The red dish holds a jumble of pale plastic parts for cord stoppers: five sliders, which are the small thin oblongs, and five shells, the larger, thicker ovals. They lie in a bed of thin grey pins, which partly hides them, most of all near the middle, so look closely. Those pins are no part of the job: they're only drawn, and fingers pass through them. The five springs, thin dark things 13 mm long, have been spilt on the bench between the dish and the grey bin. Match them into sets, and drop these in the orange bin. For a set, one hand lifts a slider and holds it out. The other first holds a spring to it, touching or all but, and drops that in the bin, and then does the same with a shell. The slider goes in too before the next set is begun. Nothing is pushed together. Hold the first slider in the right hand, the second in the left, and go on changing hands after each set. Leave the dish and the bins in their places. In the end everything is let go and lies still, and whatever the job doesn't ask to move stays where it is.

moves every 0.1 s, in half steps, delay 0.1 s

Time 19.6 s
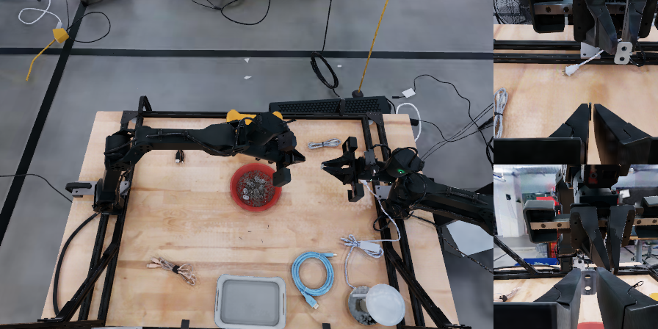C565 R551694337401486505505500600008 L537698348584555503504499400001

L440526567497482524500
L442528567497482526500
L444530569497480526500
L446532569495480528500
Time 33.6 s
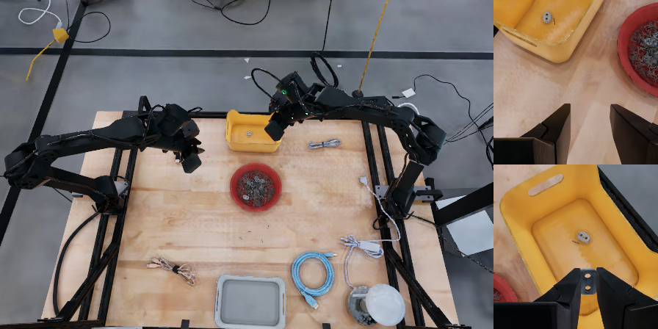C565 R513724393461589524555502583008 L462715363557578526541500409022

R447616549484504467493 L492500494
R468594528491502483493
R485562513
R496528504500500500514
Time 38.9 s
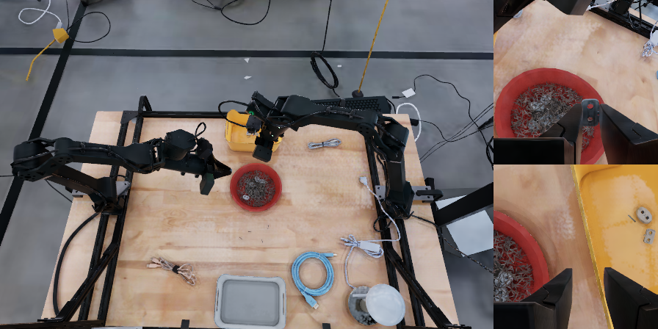C565 R510727368469594513510490599018 L483710343594534500510470405008

R510512378517406477500 L406424493548514426493
R510518382515406473500 L400426495546508432493
R512526384513404473500 L420448494528502455493
R512530384511404473500 L442468497515498477493
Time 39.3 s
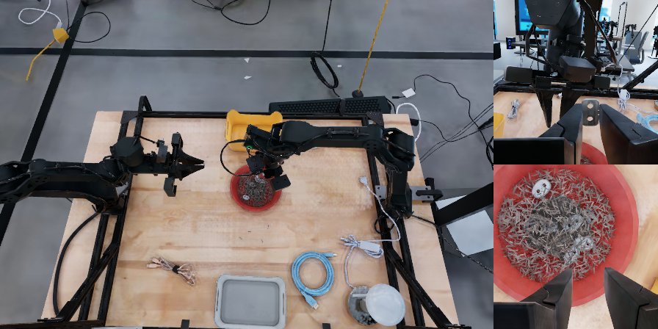C565 R513730344479598504445484582018 L465695341599489496495499400008

R510536384509406474500 L472484501504498492493
R510542382507408474500 L492496504
R510560386505420476500 L500494500
R512574390505434480500 L500496500
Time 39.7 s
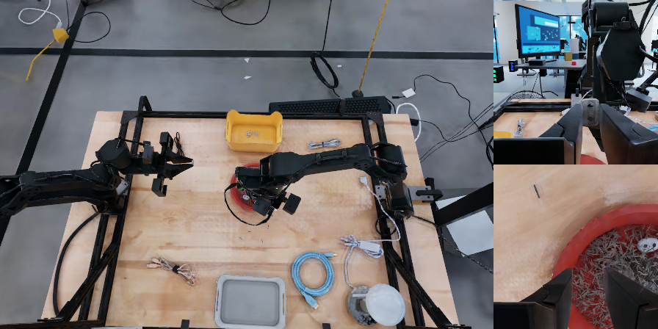C565 R515739320495600500405495531018 L462695341599487497497500400008

R508570428503462488500
R504560464500484496500
R500532492
R500512498
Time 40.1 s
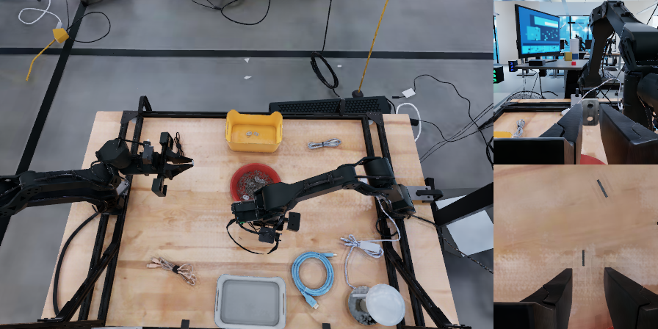C565 R516750311499600501401499515018 L462695341599487497497500400008

hold
hold
hold
hold
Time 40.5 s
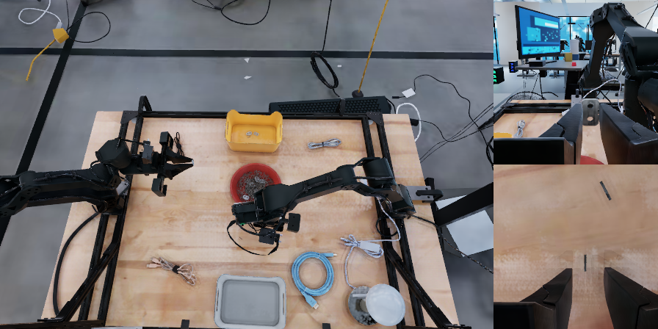C565 R516750311500600501401500515018 L462694342599487497497500400008

R500508498
R502516494500502500500
R502518496
R502516498
R500514500
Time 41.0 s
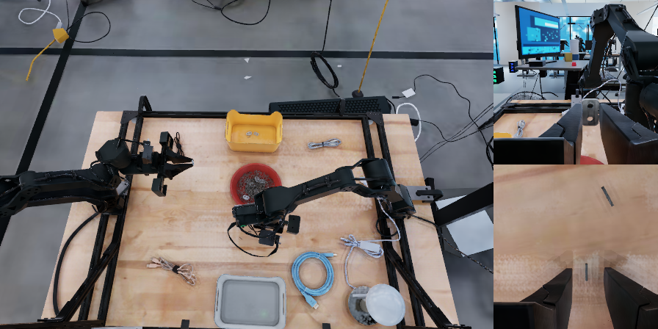C565 R516753310499600501401499516018 L462694342599487497497500400008

R502512502
R502508502500500500482
R502506500500500498482
R502506500500500498492
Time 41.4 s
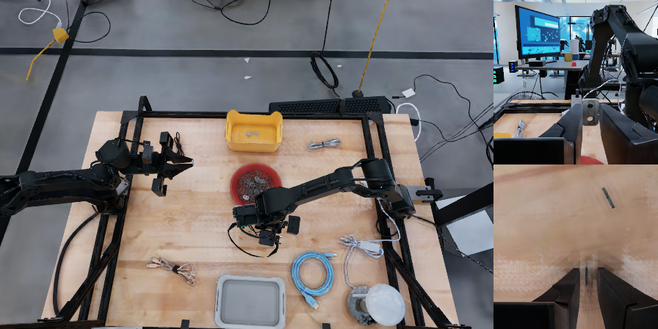C565 R516754310499600501401499516001 L462694342599487497497500400008

R502504500
R502504500
R504506500
R502486502500504502500
R500468504500508504500
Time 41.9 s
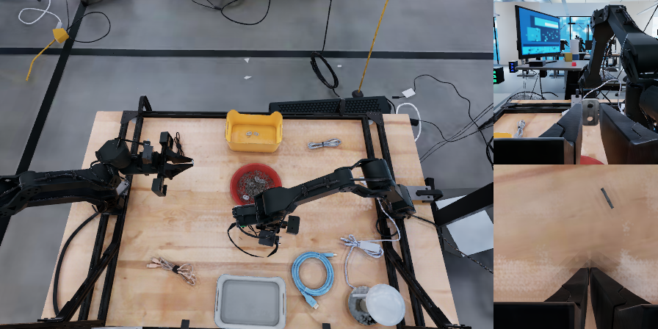C565 R516753310499600501401499517001 L462694342599487497497500400008

R489442509497518512500
R483428513495528520500
R477428519491536526500
R475432519491538528500
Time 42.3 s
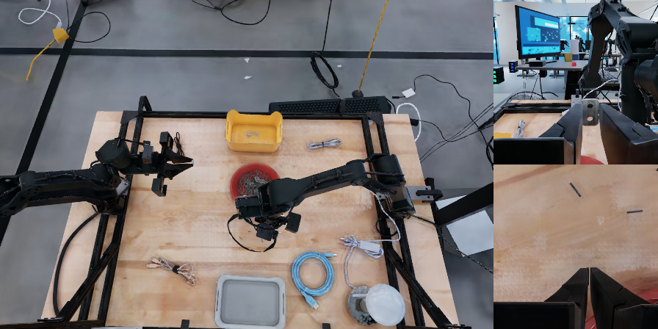C565 R512739313484599499408486537001 L462694342599487497497500400008

R473438521489538527500
R471438520486538529500
R469442520484540529500
R469446522484540529500
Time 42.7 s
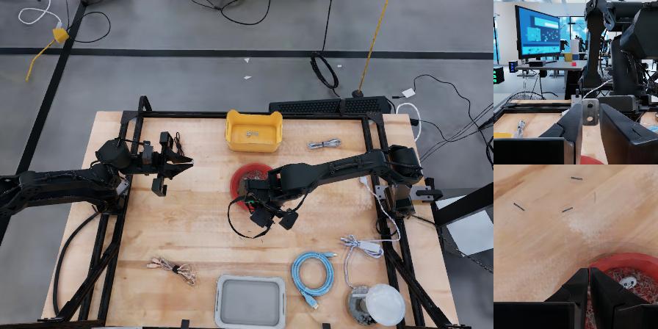C565 R507728317466594498424474559001 L462694342599487497497500400008

R469446524482538529500
R469448524480536531500
R467448524478536531500
R465450524476536531500
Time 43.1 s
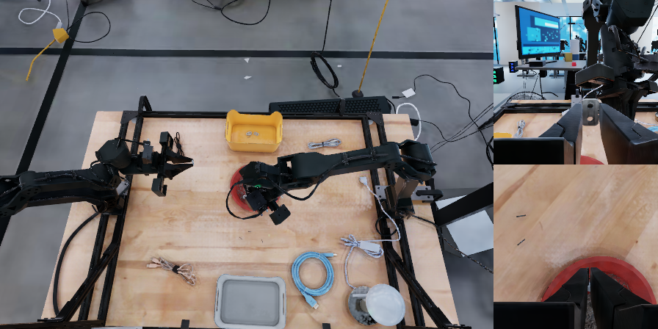C565 R499718321446584498449469580001 L462694342599487497497500400008

R465450524474534531500
R463450524474532531500
R461452526474530531500
R458450528472530531500
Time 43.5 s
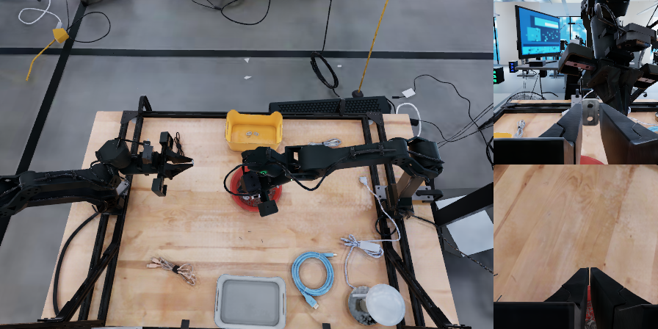C565 R490707327427568500478478595001 L462694342599487497497500400008

R456448530472528531500
R452448530472524529500
R446448529474522529500
R442450529477520527500
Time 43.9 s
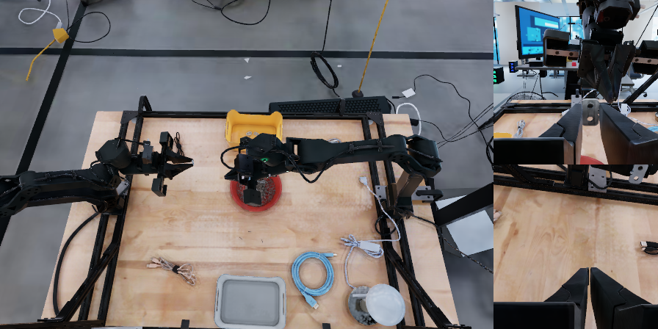C565 R480696333415552502499493600001 L462694342599487497497500400008

R447466521483512517500
R453478516489506509500
R474492507
R492500502
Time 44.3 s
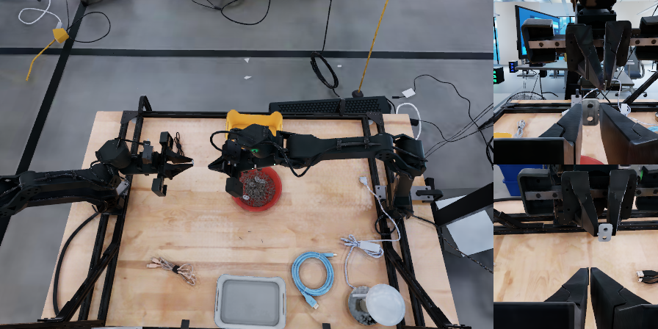C565 R472692336412547503504500600001 L462694342599487497497500400008

hold
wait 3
R487504511
R477506523500502500500
R463506524
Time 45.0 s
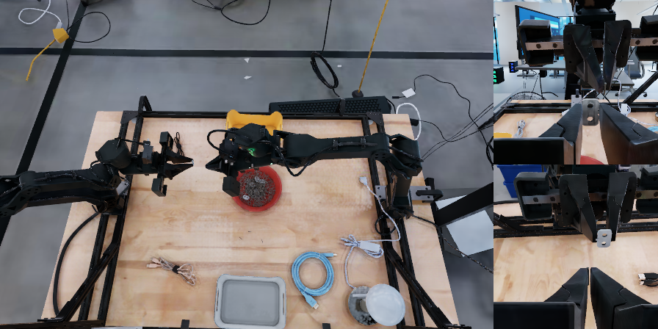C565 R469694338412547504505500600001 L462694342599487497497500400008

R455508516
R464506506
R478504505
R490502501
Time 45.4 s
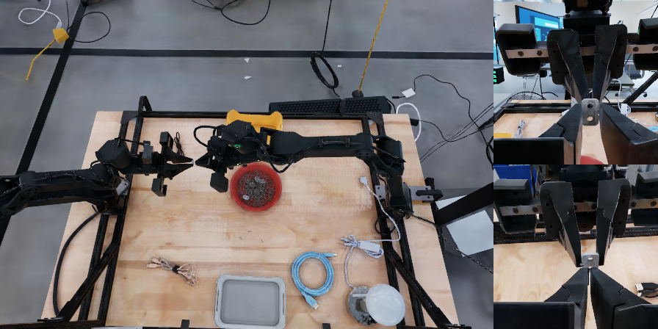C565 R463695340412547504505500600001 L462694342599487497497500400008

hold
hold
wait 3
R520502507500500498506
R539502512
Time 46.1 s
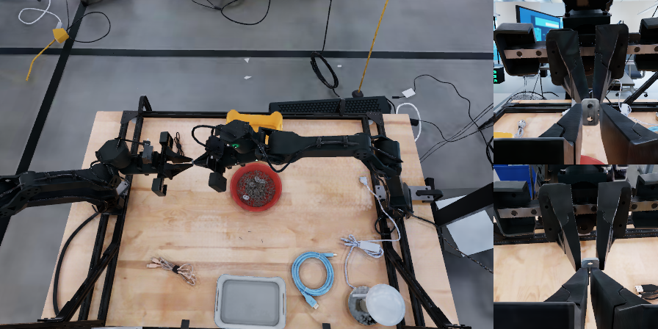C565 R465696341412548504505500600001 L462694342599487497497500400008

R564516539499510488500
R577524560497516480500
R580532578495522474500
R576536582494524470500
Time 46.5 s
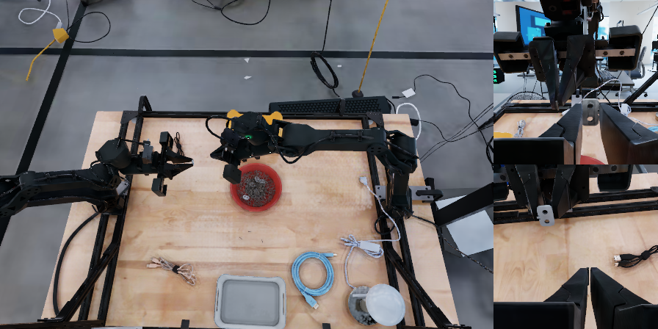C565 R478699351419557511514501599001 L462694342599487497497500400008

R570540584492524468500
R566542584490524465500
R560546585490524465500
R560552583488524465500
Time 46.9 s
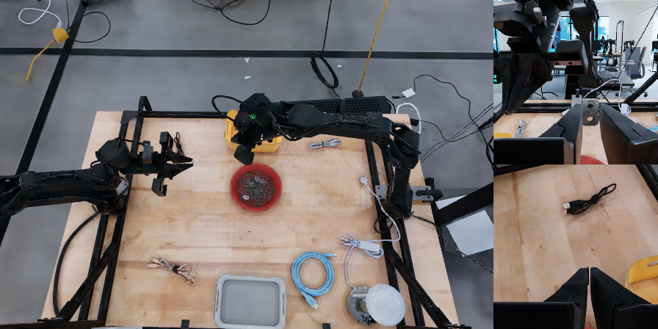C565 R491707368437575519530502595001 L462694342599487497497500400008

R556558581488524465500
R554564579488524467500
R548572575488522469500
R542580570487520473500
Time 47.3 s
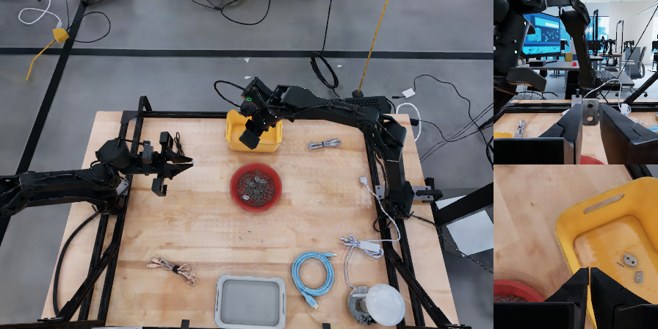C565 R503722386462590520547501588001 L462694342599487497497500400008

R535590560489518479500
R526596547493514486500
R515582527496508494500
R505562512
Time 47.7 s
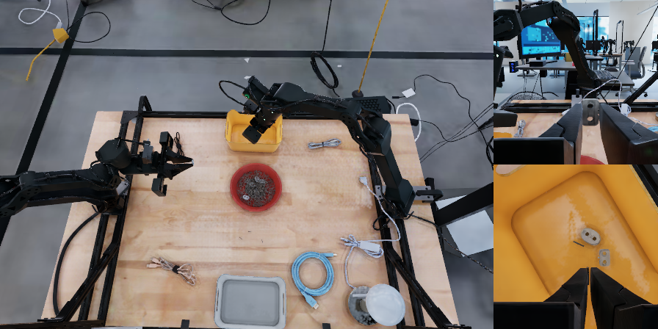C565 R507739394471594519554500584001 L462694342599487497497500400008

R502530504
R500508500
hold
hold
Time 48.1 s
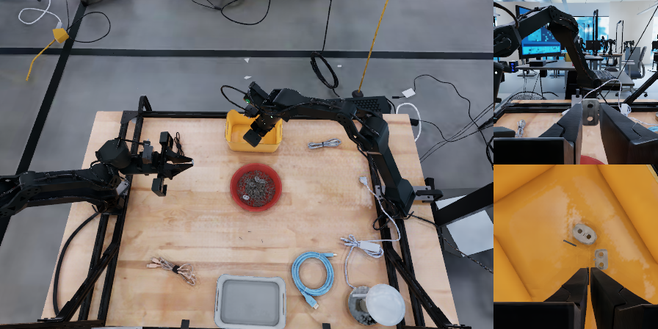C565 R507742394471594519554500584001 L462694342599487497497500400008

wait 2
R502480498500500500524
R502460496500500500524
R502434460502490500516
R504420426502480498500
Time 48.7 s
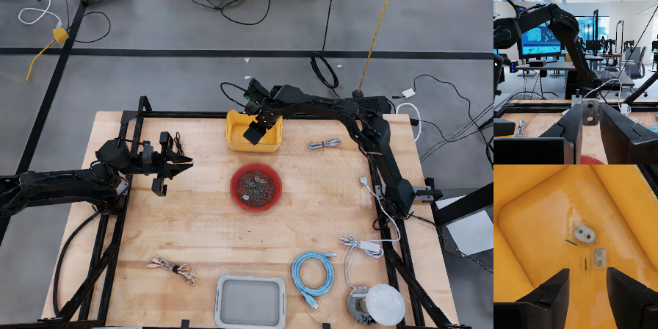C565 R508732389470594518551500586024 L462694342599487497497500400008

R508452388499466490500
R511490370497458482500
R513536367494454470500
R513554372490452461500
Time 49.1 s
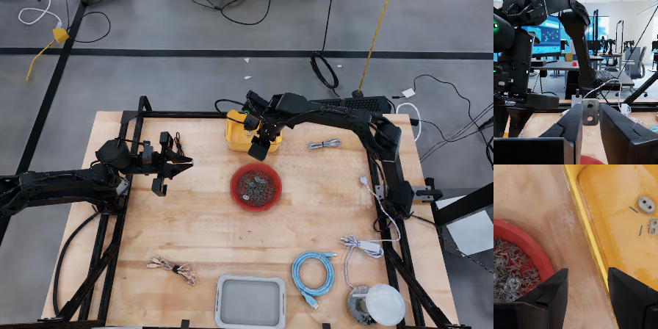C565 R509731364480598507524497597024 L462694342599487497497500400008

R513578397490460459500
R511594412490466465500
R507582450495482480500
R503560478496492492500
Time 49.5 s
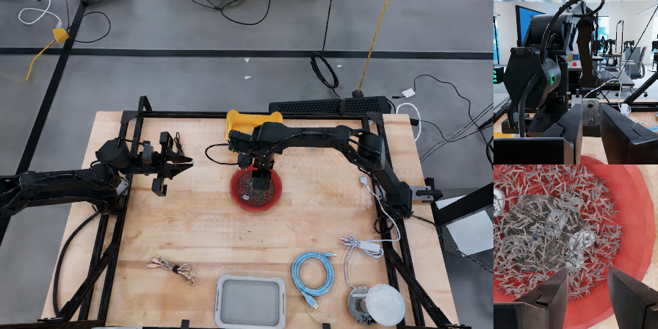C565 R512747349499600500504500600024 L462694342599487497497500400008

R500528496
R500510498
hold
hold
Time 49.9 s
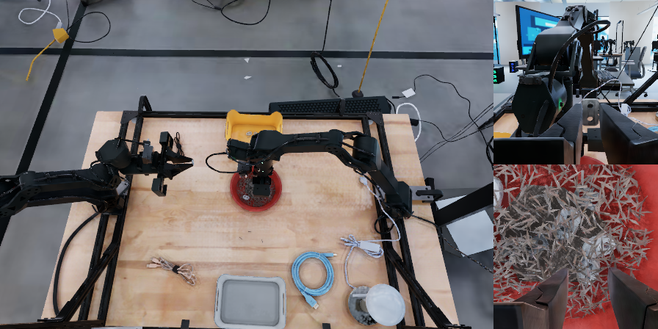C565 R512749350500600500504500600024 L462694342599487497497500400008

hold
R502508500
R504516500
R504518500
R502516500
R502512500
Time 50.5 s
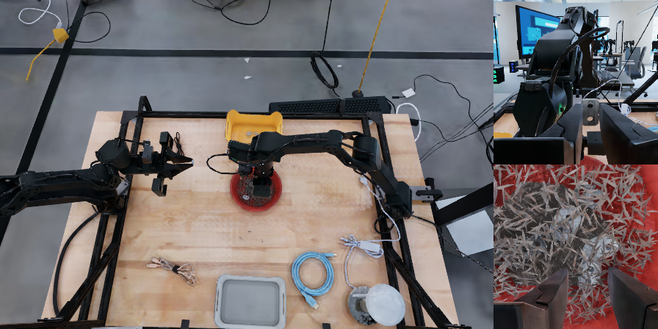C565 R512752350499600500504500600024 L462694342599487497497500400008

R502512500
R500506500500500498477
R502504498500500498477
R502504500500502500488
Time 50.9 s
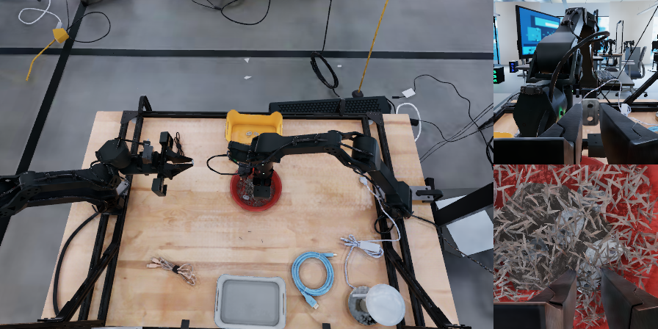C565 R512753349499600499504501600013 L462694342599487497497500400008

R502504500500500500488
R502504500500500498488
R500484500502500502490
R498464500502502506490
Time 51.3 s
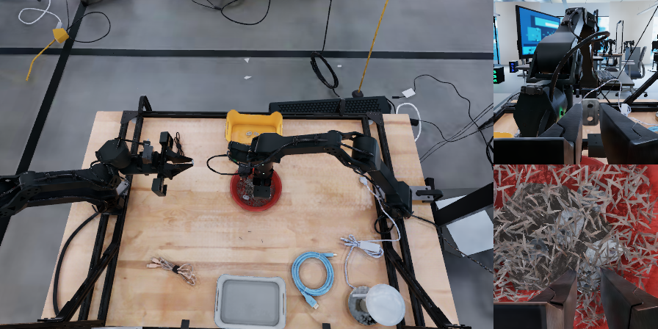C565 R512752349499600499504501600013 L462694342599487497497500400008

R482422493505502522490
R467390488506502538490
R449376483507500554490
R439378481507500562490
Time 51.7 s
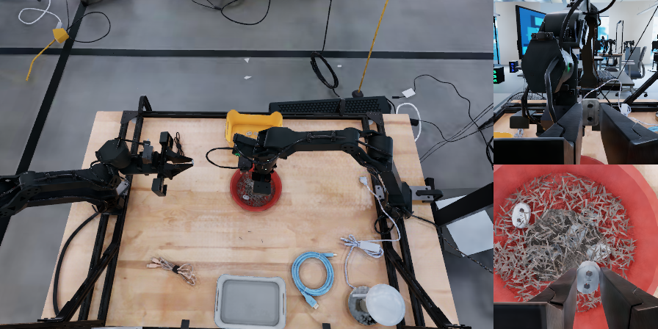C565 R506734348476597504505497600013 L462694342599487497497500400008

R429382478506500568490
R423384476504500572490
R415390475500498570490
R409394475500496568490
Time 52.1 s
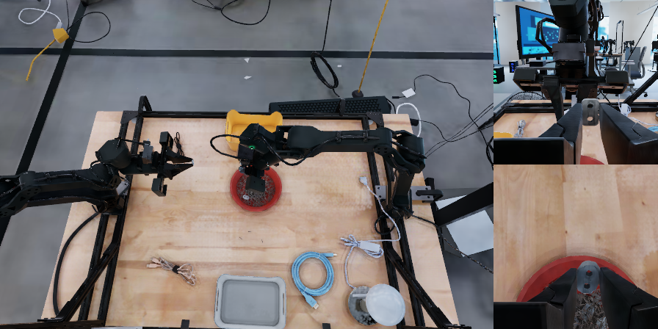C565 R490711344434575507507497600013 L462694342599487497497500400008

R401406479499496558490
R393418480497496552490
R409448487498496530490
R426472492499496514490
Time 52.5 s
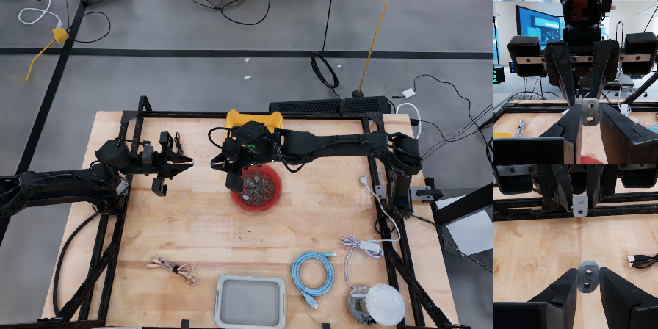C565 R468696340412547504505500600013 L462694342599487497497500400008

R456490498
R474494501
R490496501
R496496500
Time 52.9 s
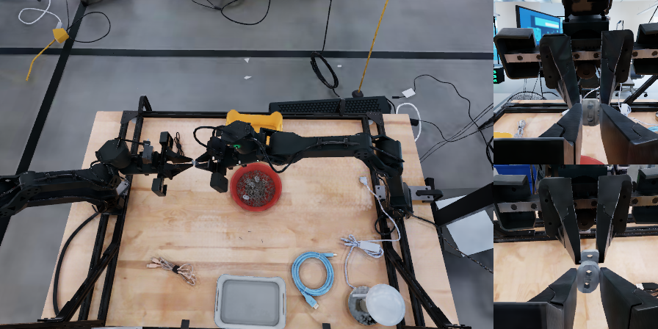C565 R463696340412547504504500600013 L462694342599487497497500400008

hold
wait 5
R518500507500502500490
R537502512500504498490
R566518544499512486490
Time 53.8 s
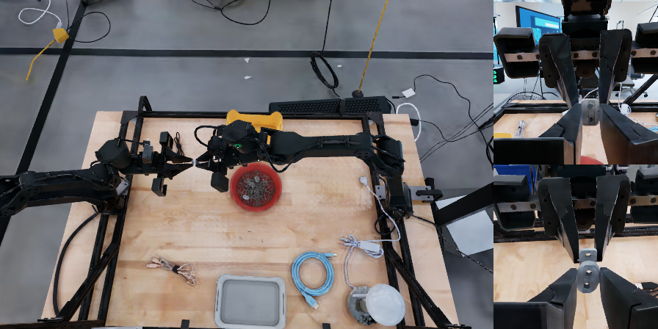C565 R468696342413548505506500600013 L462694342599487497497500400008

R584528573495518478490
R591538599494526468490
R587544603492528464490
R581550604490530459490
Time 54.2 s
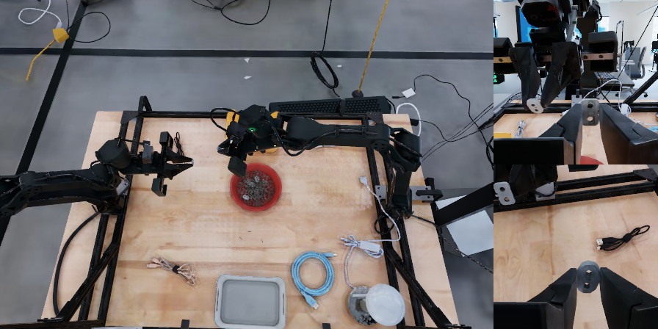C565 R485703361427567516523501597013 L462694342599487497497500400008

R574554606486530457490
R571562606484530457490
R567570602484530459490
R561582597484528463490
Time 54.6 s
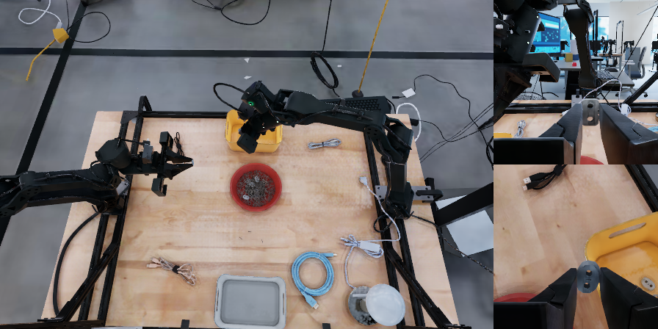C565 R497714380450584521541501591013 L462694342599487497497500400008

R555590591484526465490
R542602574487522473490
R531610560491516483490
R516590531494508492490
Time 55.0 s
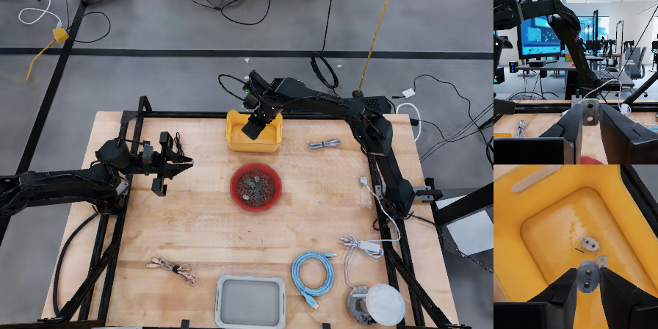C565 R507736396471594519556500583013 L462694342599487497497500400008

R507564514
R500528502
R502510500
hold
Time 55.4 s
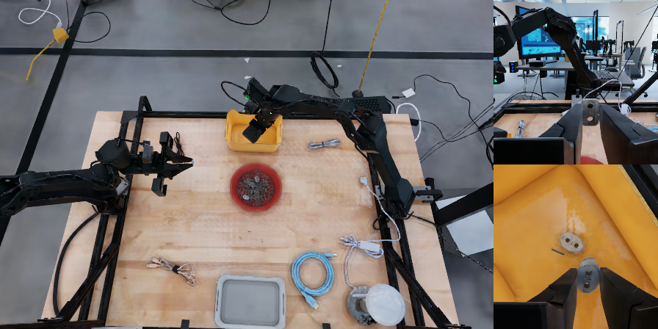C565 R507742397471594519556500583013 L462694342599487497497500400008

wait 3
R500482496500500500514
R500466494500500500508
R498438462498500502506
R498422432496500504500
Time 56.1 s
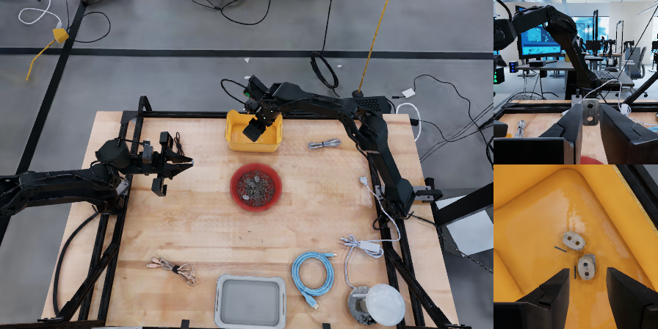C565 R507733393471594518556501583021 L462694342599487497497500400008

R496446394488514503500 L499500524500492504492
R499476376480528505500 L498500546500482506492
R499508368472540495500 L505504590493464522492
R499522372469544484500 L514508623488454537492
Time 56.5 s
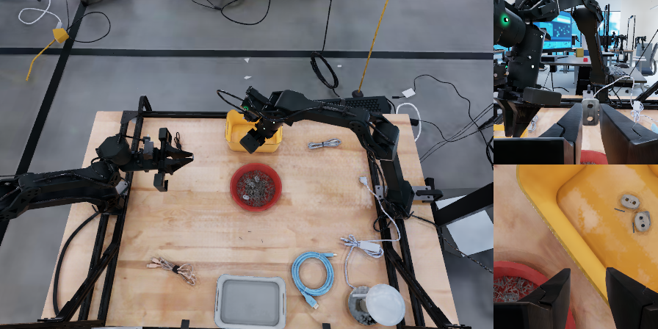C565 R506728368475596511571511569021 L463695354599497514514497401008

R499540376471544476500 L529518640481452553492
R502556380476542471500 L543526634475456561492
R499572398484530471500 L562534619470464567492
R499584414489518475500 L574542610468472570492
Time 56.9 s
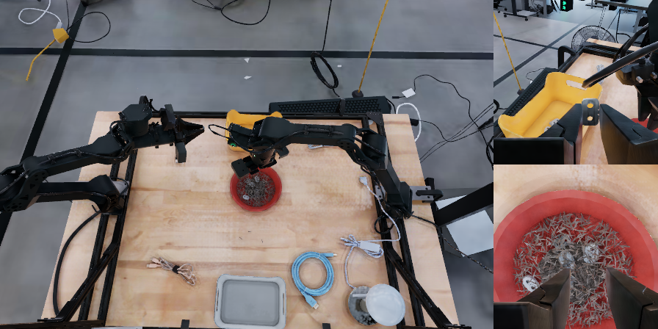C565 R507740346496600501588503548021 L472702380582544537544493410008

R499572452495506486500 L585558593468482570492
R501554478498500494500 L592568581466488570492
R500524496 L595586561468494566492
R500508498 L593596551473496563492
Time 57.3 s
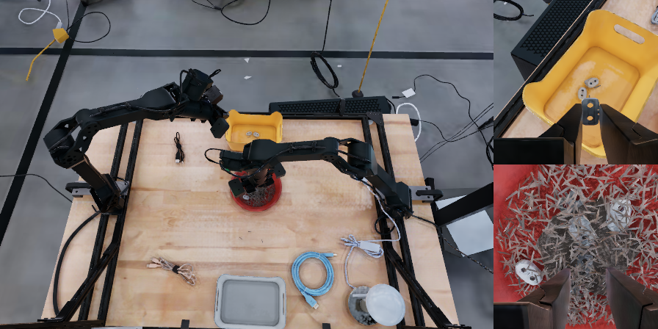C565 R507749342500600499588501547021 L488714394553580529552496415008

L578614534479500549492
L563624523484500535492
L537600514491500518492
L518566505
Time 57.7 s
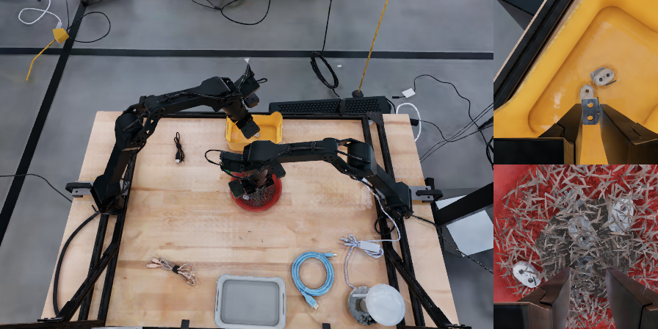C565 R507749341500600499588500547021 L501739399529594518553500415008

L506530502502502500514
L504512500502500498511
L500502500500500500508
hold
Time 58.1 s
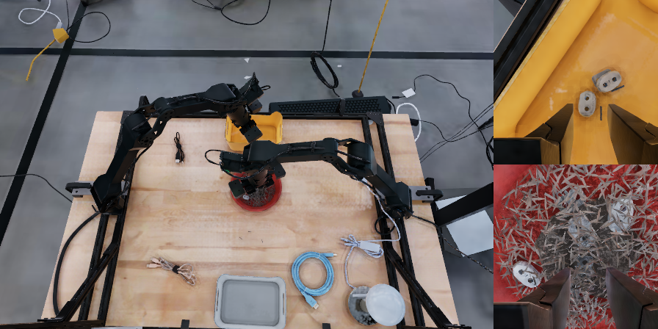C565 R507749341500600499588500547021 L501742399530594518553500415019

hold
hold
hold
R498508500
R496516500
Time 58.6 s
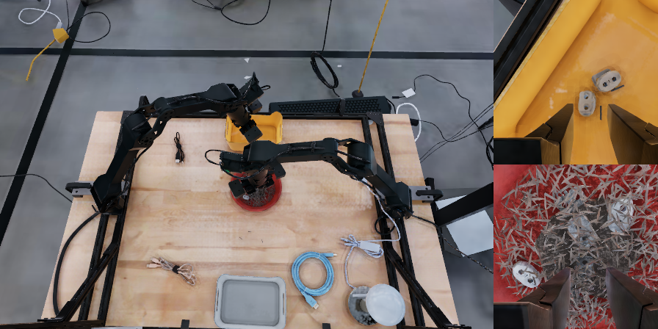C565 R507750341500600499588500547021 L501742399529594518553500415019

R496518500
R500516500
R500512500
R502510500
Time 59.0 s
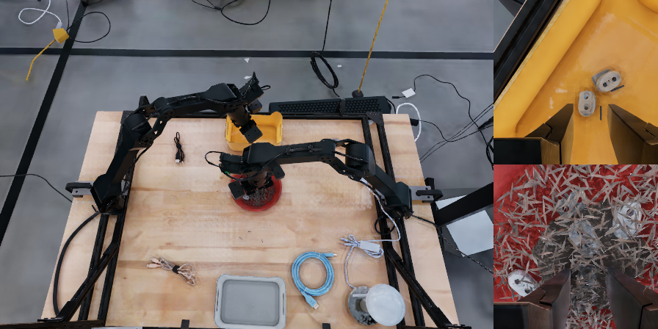C565 R507753341500600500588500547021 L501742399529594518553500415019

R502506500500502500480
R502506500500502500480
R502504500500500498491
R502504500500500498493
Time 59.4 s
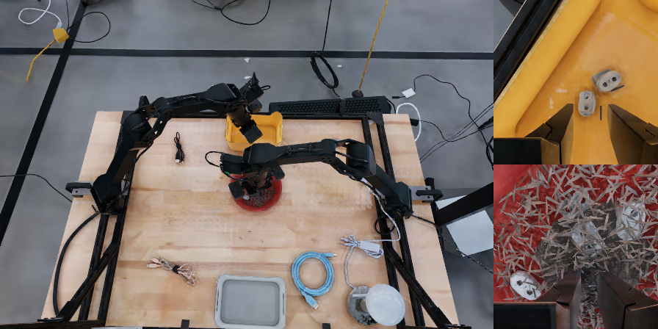C565 R506753341499600500588501547008 L501742399529594518553500415019

R502504500500500498493
R502504500500500500493
R504482498
R506462498
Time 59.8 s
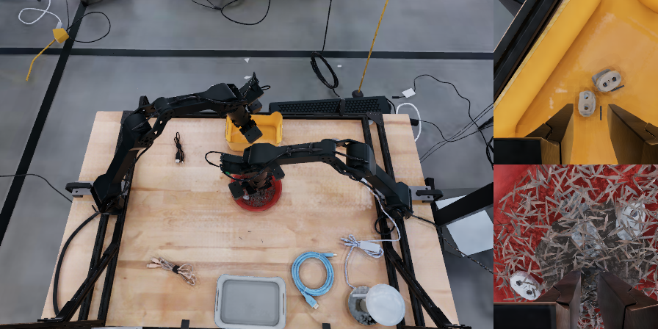C565 R506753341499600500588501547008 L501742399529594518553500415019

R518424497505486526493 L500480494
R528394495507472554493 L499460488500502500500
R542394496516460573493 L497440444502512500500
R548398495522456581493 L495434402502520500500
